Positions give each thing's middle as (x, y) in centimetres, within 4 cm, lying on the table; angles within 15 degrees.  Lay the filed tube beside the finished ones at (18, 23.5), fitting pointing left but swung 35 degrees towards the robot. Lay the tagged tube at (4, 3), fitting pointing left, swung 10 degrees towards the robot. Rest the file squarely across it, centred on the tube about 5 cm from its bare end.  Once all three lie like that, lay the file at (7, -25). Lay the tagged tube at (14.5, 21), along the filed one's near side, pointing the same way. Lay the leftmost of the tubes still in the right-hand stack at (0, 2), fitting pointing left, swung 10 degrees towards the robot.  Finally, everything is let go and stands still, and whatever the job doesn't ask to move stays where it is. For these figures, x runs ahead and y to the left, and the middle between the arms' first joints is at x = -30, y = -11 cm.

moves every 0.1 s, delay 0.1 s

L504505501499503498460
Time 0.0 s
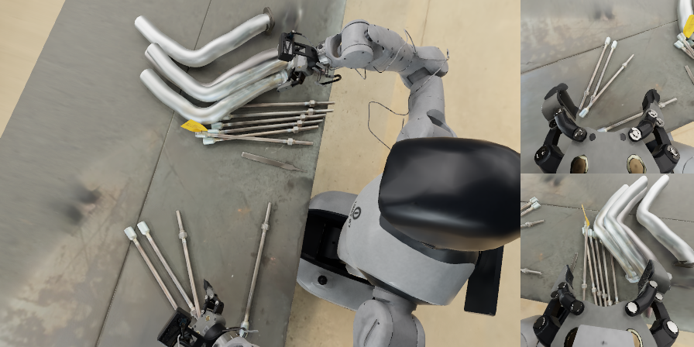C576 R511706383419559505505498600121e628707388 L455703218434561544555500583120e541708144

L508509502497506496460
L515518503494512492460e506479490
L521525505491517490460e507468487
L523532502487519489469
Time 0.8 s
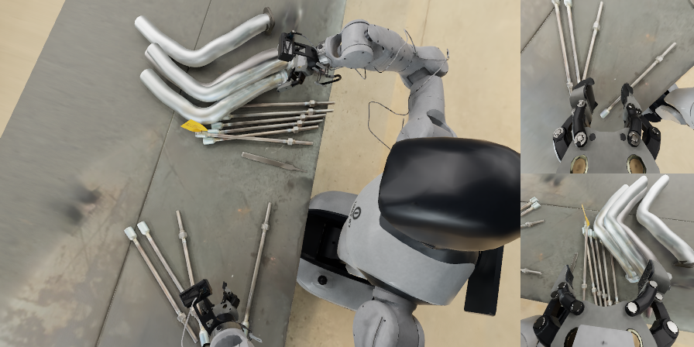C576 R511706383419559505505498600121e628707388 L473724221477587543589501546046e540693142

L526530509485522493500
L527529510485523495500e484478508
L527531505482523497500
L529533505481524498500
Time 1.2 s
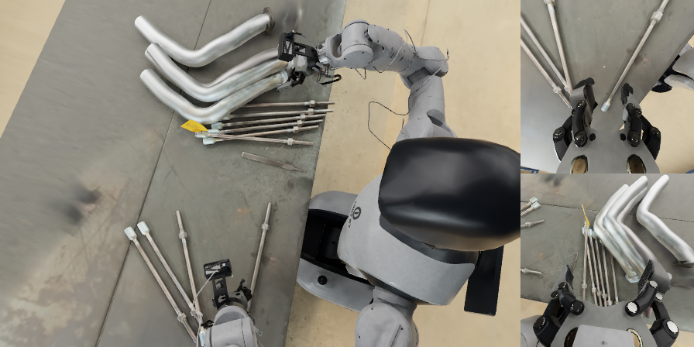C576 R511706383419559505505498600121e628707388 L484737224495596528599500517046e532691146

L529533506480525500500
L525528505483522501500
L521522504487518501500
L514516503491512502500
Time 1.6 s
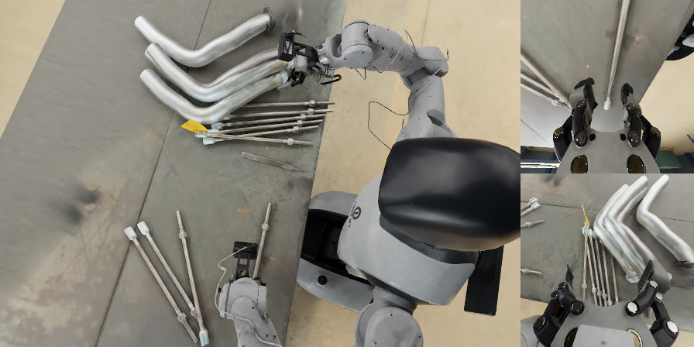C576 R511706383419559505505498600121e628707388 L493748225500600505599500486046e525684152

L511511503494509501500
L506505501497504500500
hold
hold
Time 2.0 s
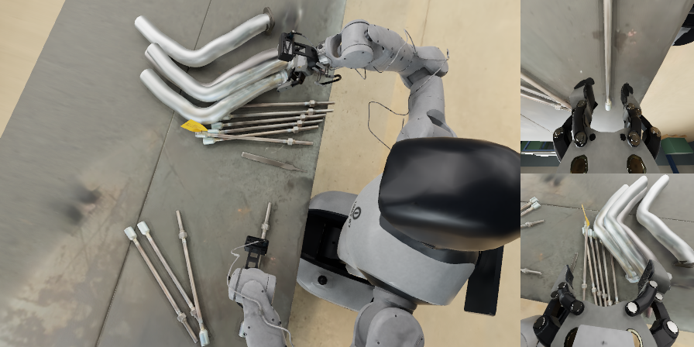C576 R511706383419559505505498600121e628707388 L496751226500600499598500479046e522683154

hold
L500515499
L500527498
L503530496
L502518497500501499500
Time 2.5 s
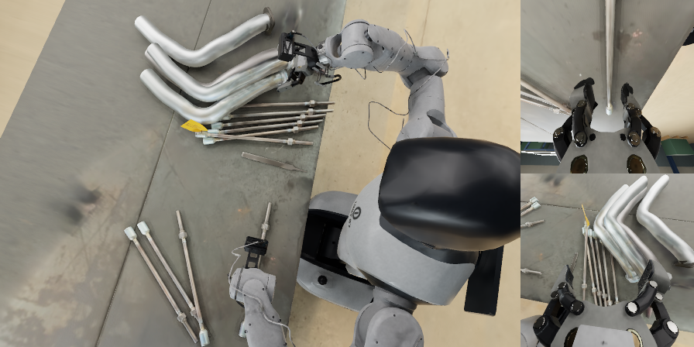C576 R511706383419559505505498600121e628707388 L495757226499600499598501479046e522684154

L502515498e499494502
L500515499e498493503
L499514498
L499511499
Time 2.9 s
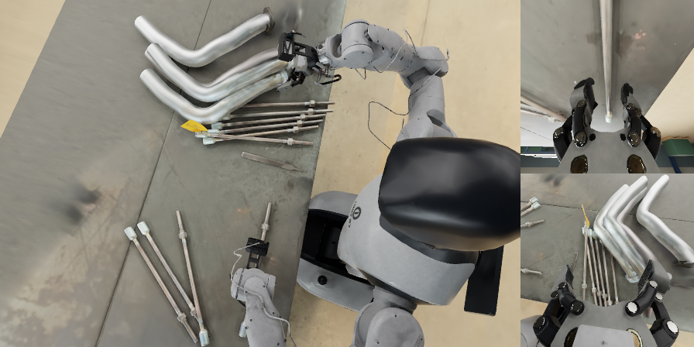C576 R511706383419559505505498600121e628707388 L496765225499600500597501478046e522684154

L501510499
L501508500
L501507500
L500507500e497494503
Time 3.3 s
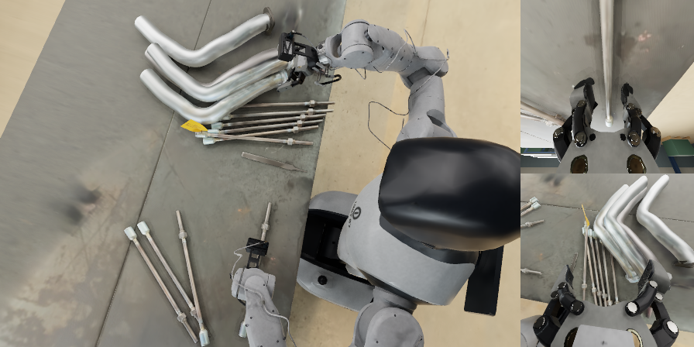C576 R511706383419559505505498600121e628707388 L496768225499600500597501478046e521684155

L500507499e497493504
L498506498
L499504500
L500501500
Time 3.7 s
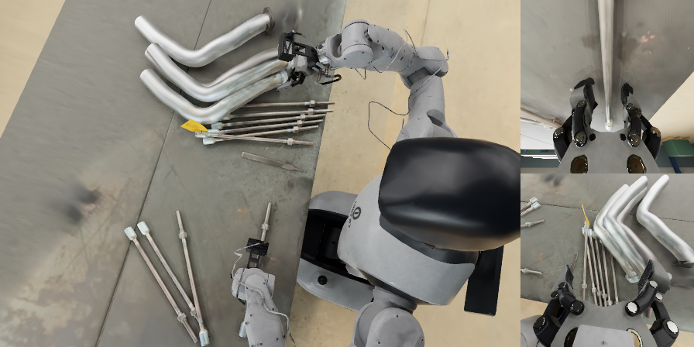C576 R511706383419559505505498600121e628707388 L496770225499600499597501478046e521683156

hold
hold
L500500500500499500460
L500500500500499500460
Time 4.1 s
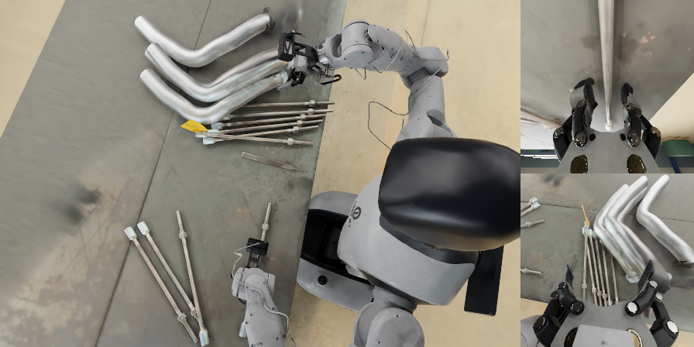C576 R511706383419559505505498600121e628707388 L496770225499600499598501478031e521683156

L500500500500500500469
L500500500500500500488
L500500500500500500488
L499500500500500500488
L499490500
L500480500
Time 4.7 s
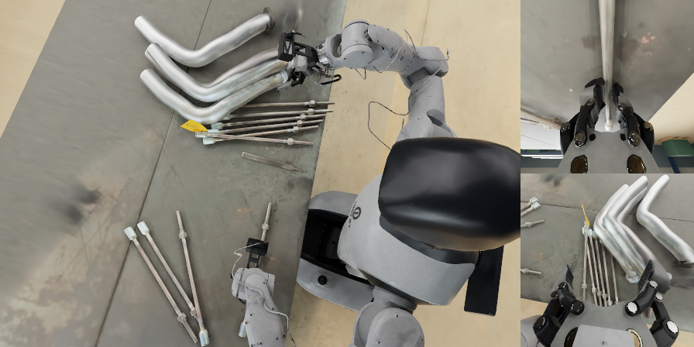C576 R511706383419559505505498600121e628707388 L496769224500600499598499478013e521682155

L498468502
L498462502
L496475502
L496491502
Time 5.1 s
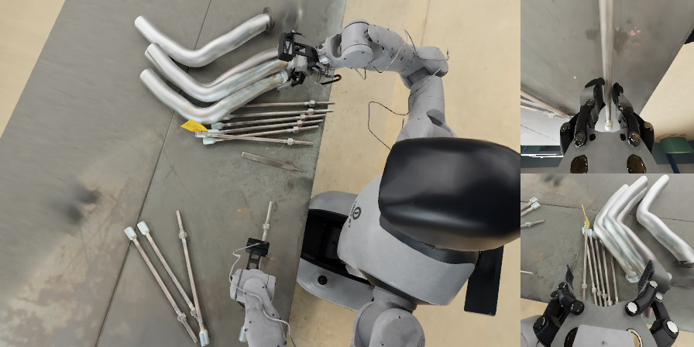C576 R511706383419559505505498600121e628707388 L496758225500600499598500478013e522680154

hold
hold
R496505496500500497460 L492499498500497500490
R492511493500500494460 L484499496500495500490
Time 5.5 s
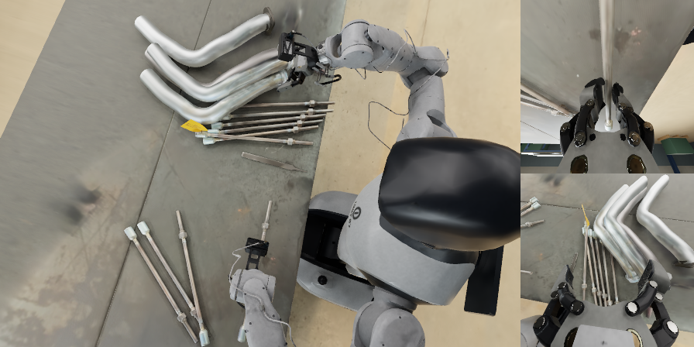C576 R510707381420560504504499600108e624707388 L495757224500600499598500480013e522679154

R485521489500501488460 L468499491500490501490
R478525481499500484460 L457499487500485500490
R467527467497498482460 L447500483500481500490
R466532468498499479470e437479499 L443500482500480500490e489492514
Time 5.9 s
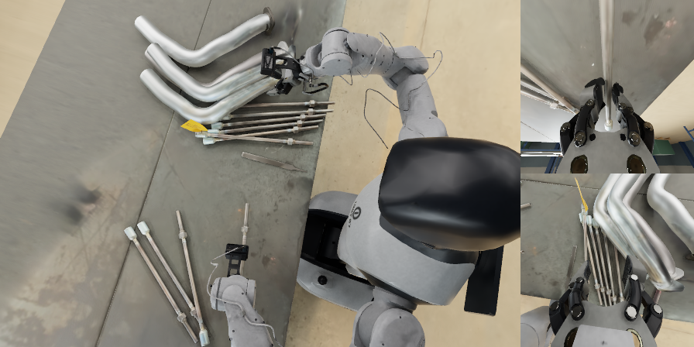C576 R503719375437578504506499600045e608706389 L479757219500600499600500499013e520678157

R466536468499499478486 L446502483500481500490e487491517
R467538473500500476495e441452490 L448503483499483501490
R467537473500499476500e437455480 L462513488499488501490
R468534477501500478500 L474522492500491500490
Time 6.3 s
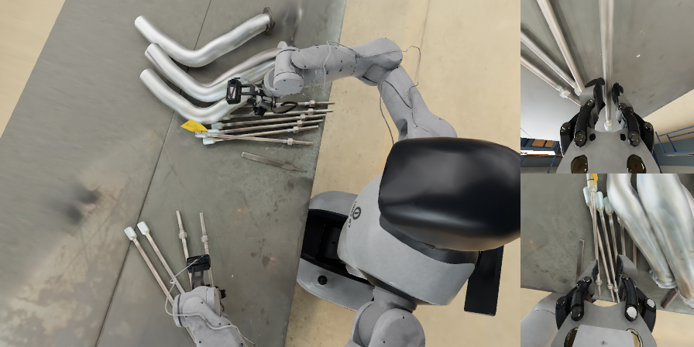C576 R491736361467594500504501600031e583695384 L460759213499600499598501522013e516678162

R473529481501501481500 L488526495500495499490
R478526482501501484500 L495524496
R484517490501500489500 L500518499
R489512493500500492500 L500512500
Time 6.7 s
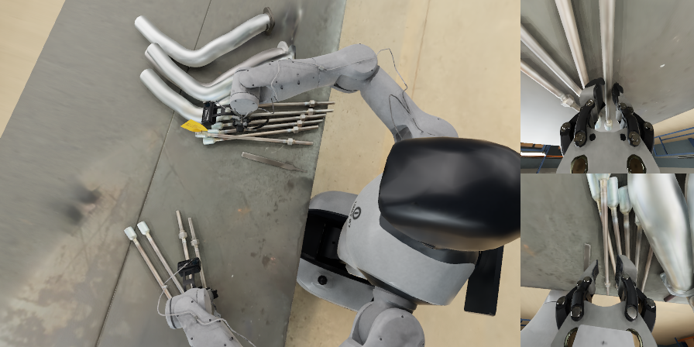C576 R483745354488599501504500600031e565686373 L457767212500600499597500526013e514680165

R494506498500501496500 L499506500e498497504
R498501500 L500502500e499495503
hold
hold
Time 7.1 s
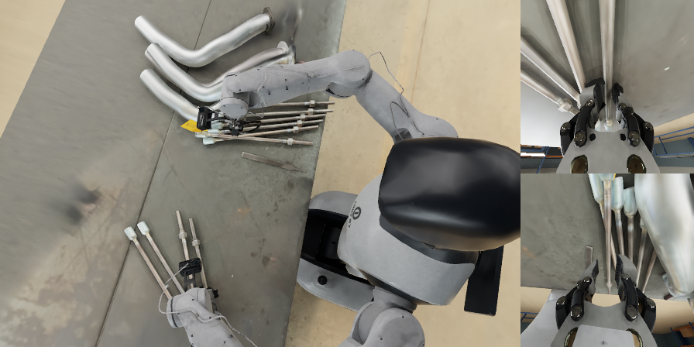C576 R481747353493600501504500600031e560684368 L457770211500600499596500526013e513679166

hold
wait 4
R502512501 L500500500500500500521
R503524501 L500500500500500500521
R505530501 L500501500500500500516
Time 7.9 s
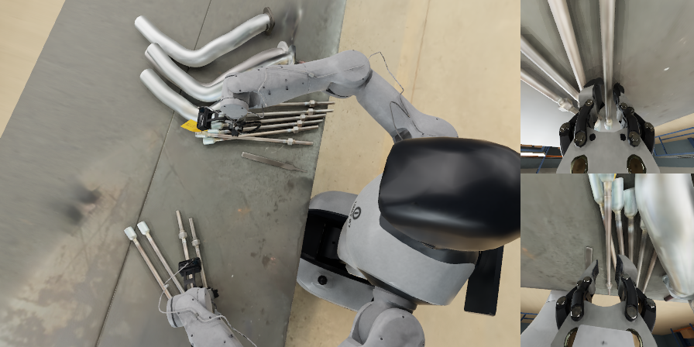C576 R481750353492600501504500600031e560685368 L457770212500600499596500526023e513679166

R504528500e502502502
R503522501e501497500
R502517503
R500511500 L500485499
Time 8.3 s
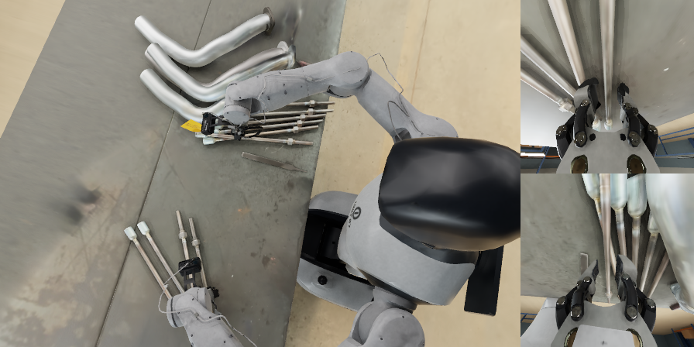C576 R482760353493600501504500600031e561687369 L457770212500600499596500526033e513679166

R501509499 L499470499
R500508499 L497461500
R500506500e499492498 L498475501
R501505500e499490498 L497476500e503484500
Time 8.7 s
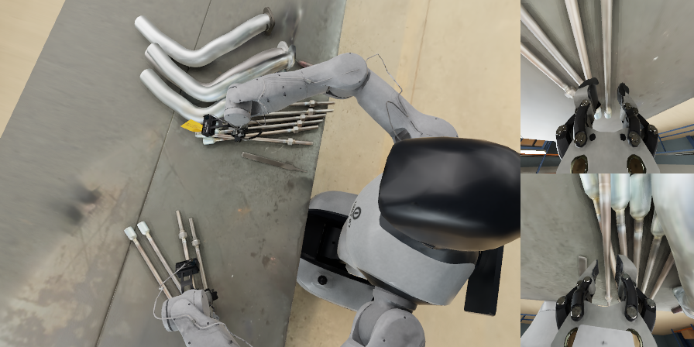C576 R482763353493600500504500600031e560688368 L457759211500600499596500527033e514676165

R500502503 L498469497500502500500e504481501
R500504500 L494461495
R500503499 L495476497
R500503499 L495477497500501501500
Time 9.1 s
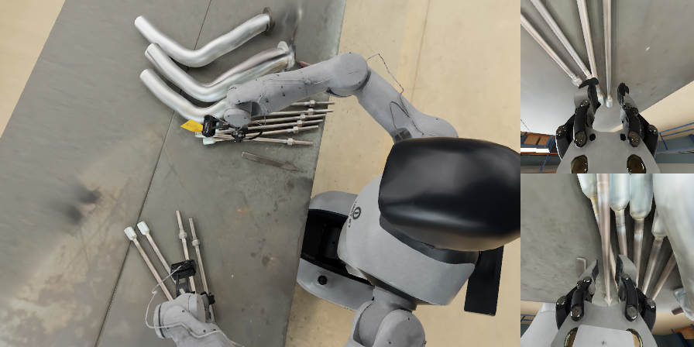C576 R482764353493600501504499600031e560686368 L456747211500600499597500525033e516669165

R500504499 L496469495500503500500
R500504499e499493498 L493464496e505478504
R500503500e499491497 L495475498e504478505
R499501502 L495480495499501501500
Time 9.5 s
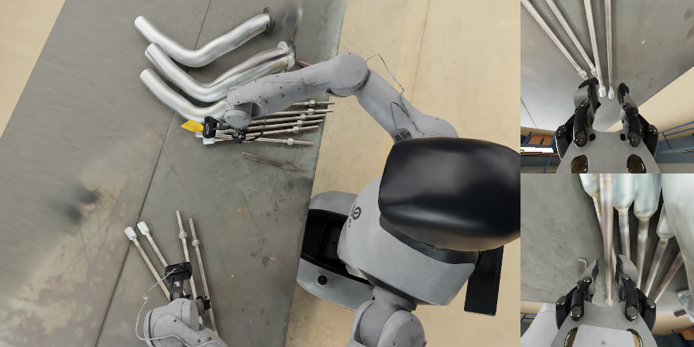C576 R482766353493600500504500600031e560685367 L455737209501600499598500522033e517665165

L496481496
R500501500 L496482497500501501500
L497485498e504485505
R500502500 L498487499500501501500e505482506
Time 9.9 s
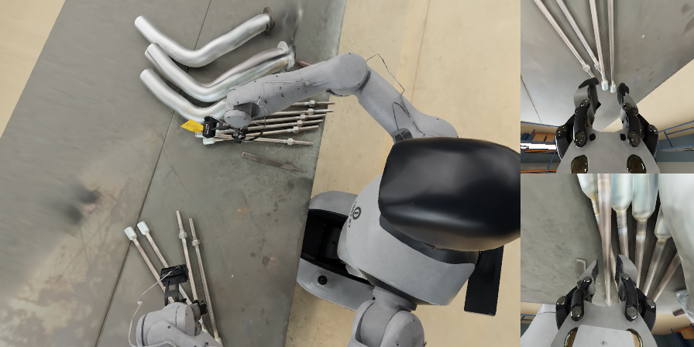C576 R482766353493600501504500600031e559684367 L454730209500600500598500520033e518660167

L497489496
Re499493498 L498492497
Re499492498 L499493498500501500500
L499493498e504485508
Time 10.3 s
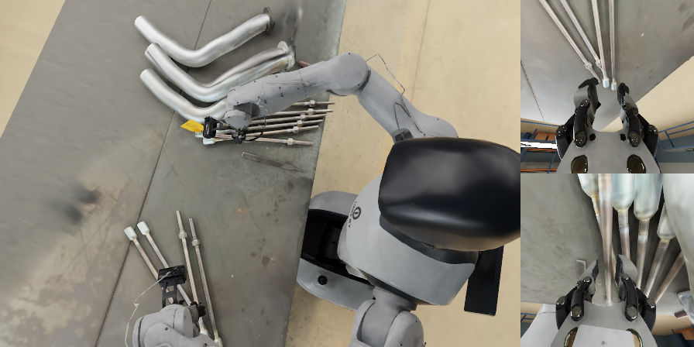C576 R482766353493600501504499600031e559683367 L453726208500600498598501519033e519655169

L498493499e505482510
L497492496
L498496497
L499498498
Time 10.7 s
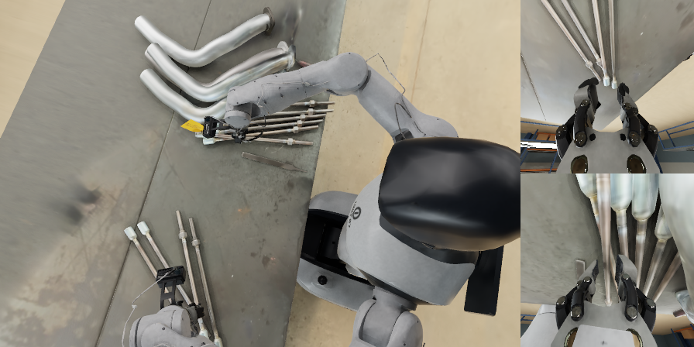C576 R482766353493600501504500600031e559682366 L453724207500600499598501518033e520652171

L500499499
hold
hold
hold
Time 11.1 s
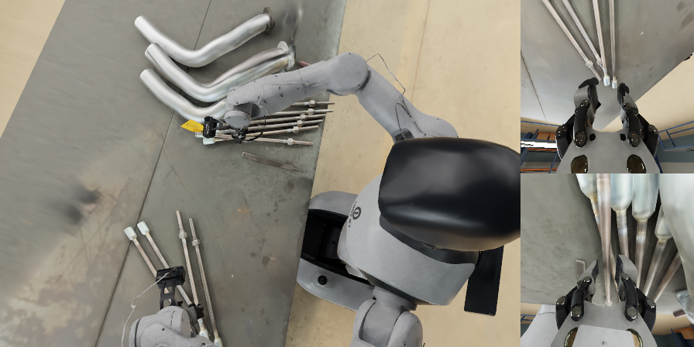C576 R482766353493600501504500600031e559682366 L453724207500600498598501518033e520652171

R500501500500501500470
R500501500500501500470
R500500500500500500484
R501500500501500500489
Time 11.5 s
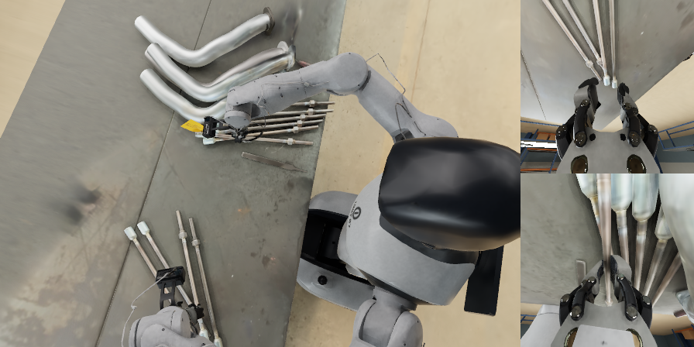C576 R482766353493600501504500600012e559682366 L453724207500600499598501519033e520652171

R501501500501500500489
R500501500500500500489
R500490501500500499490
R500480501500500497490
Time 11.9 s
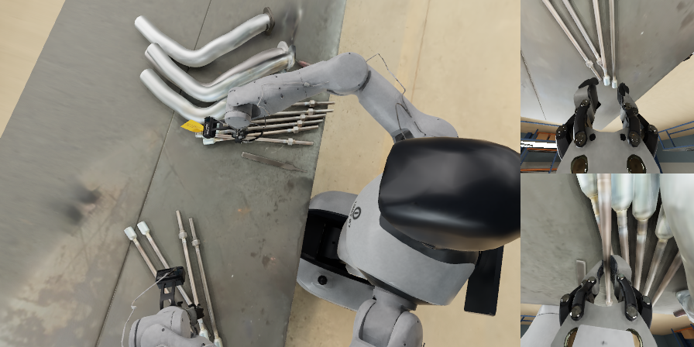C576 R482766353493600501504499600012e559681366 L453724207500600499598501519033e520652171

R499467500500500496490
R497461500500501495490
R496474500
R496490499
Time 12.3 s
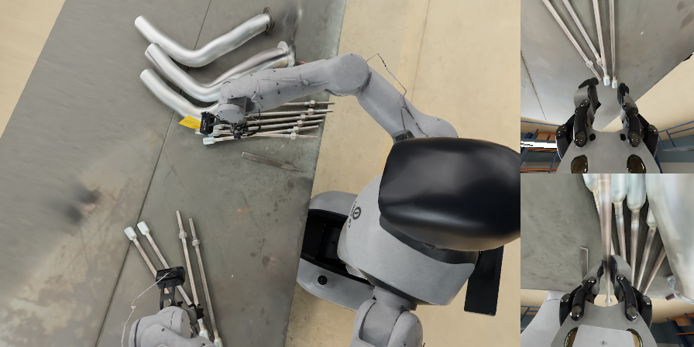C576 R483754353500600501505499600012e557678363 L453724207500600499598501519033e520652171

R500498499
R500498499
R499498499
R499498500
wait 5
R501500491500496500490
R503500482500493500490
R506500463500486500490
